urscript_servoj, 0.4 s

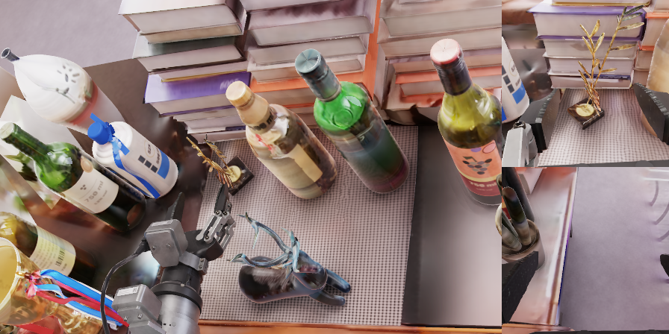R joints -93 72 28 113 13 -27 1, 409 -226 151, 78 9 -62, 14 -99 4, 100. L joints 77 -55 2 -90 -33 -20 -38, 462 318 128, 93 22 -29, 23 -97 0, 64. Camera 155 -212 859, 37 50 -78, 22 -87 -45
servoj([-1.6281, 1.2593, 0.4957, 1.9803, 0.2345, -0.4667, 0.0183]) # right
rq_move(0) # right
servoj([1.3385, -0.9644, 0.0356, -1.5665, -0.5798, -0.3517, -0.6614]) # left
rq_move(92) # left

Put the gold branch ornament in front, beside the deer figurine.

servoj([1.2515, -1.1063, 0.0662, -1.3326, -0.4993, -0.4881, -0.6773]) # left
rq_move(89) # left
